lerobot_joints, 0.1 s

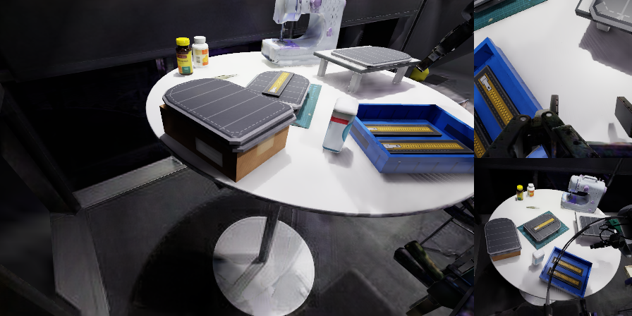R joints -11 12 -19 -128 52 132 98, 528 -190 110, 33 38 -86, 34 -90 -27, 61. Camera 289 508 273, 64 -44 -63, -54 -84 4
{"j1.pos": -10.5, "j2.pos": 12.5, "j3.pos": -19.0, "j4.pos": -128.0, "j5.pos": 51.5, "j6.pos": 132.5, "j7.pos": 97.6, "grip.pos": 70}

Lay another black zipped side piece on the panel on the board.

{"j1.pos": -6.5, "j2.pos": 6.7, "j3.pos": -19.0, "j4.pos": -134.0, "j5.pos": 40.5, "j6.pos": 135.1, "j7.pos": 98.3, "grip.pos": 69}
